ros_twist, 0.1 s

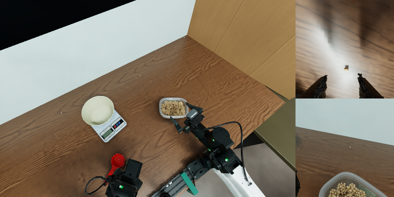R 242 -238 197, 99 9 -7, 10 -97 22, 92. L 112 112 49, -3 3 -100, 32 -95 -3, 25. Camera 138 9 771, 37 -25 -89, -55 -83 1

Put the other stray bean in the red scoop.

right_twist: {linear: {x: 0.000, y: 0.000, z: 0.000}, angular: {x: 0.00, y: 0.00, z: 0.00}}
right_gripper: {position: 0.092}
left_twist: {linear: {x: -0.018, y: -0.001, z: -0.018}, angular: {x: 0.00, y: 0.00, z: 0.00}}
left_gripper: {position: 0.026}
